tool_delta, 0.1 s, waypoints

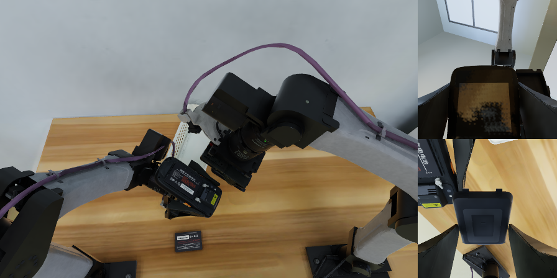R 75 488 228, -31 93 17, 47 -1 88, 59. L 16 546 180, 90 11 -43, 43 2 90, 75. Camera 742, 3 85 53, 100 -4 0

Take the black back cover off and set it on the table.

R418546562503492497459 L500500501500499499459
